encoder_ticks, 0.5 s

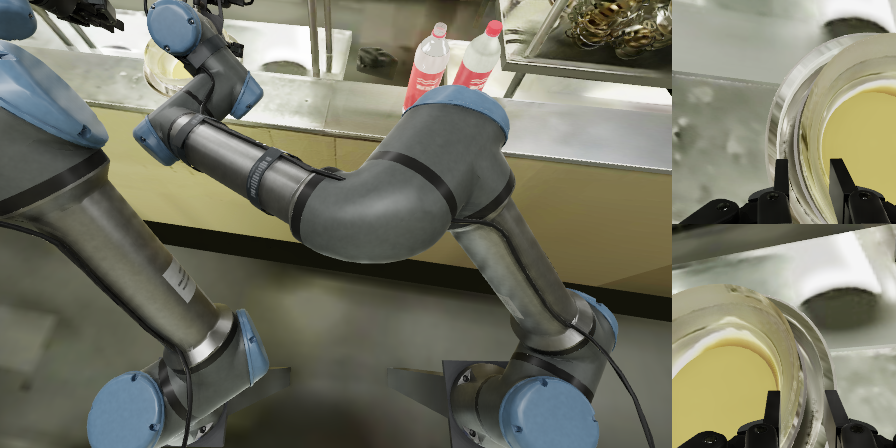R joints -36 -141 -54 -37 58 53, 765 285 211, 73 11 -67, -9 -97 -25, 25. L joints -56 -127 -65 -60 63 30, 811 542 230, 48 -22 -85, -8 -98 21, 24. Camera 78 -3 750, 39 1 -92, 1 -100 -1
1642,441,1437,1622,2710,2655,25,1407,607,1307,1368,2770,2388,24

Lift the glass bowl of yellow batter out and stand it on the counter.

1623,365,1515,1634,2723,2639,24,1390,566,1294,1433,2771,2368,24
